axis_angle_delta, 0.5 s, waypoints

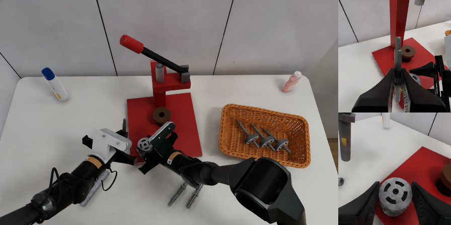R 337 75 81, 58 67 -47, 75 -66 -1, 48. L 326 135 185, 80 -40 -46, -43 -90 4, 10. Camera 6 5 927, 47 -1 -88, -2 -100 0

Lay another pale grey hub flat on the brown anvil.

right position: 5.6 -2.7 2.6; rotation: 0.02 -0.06 -1.00 11.4; gripper: 0.5
left position: 0.5 -0.4 0.0; rotation: -0.75 -0.04 -0.66 0.1; gripper: 0.0
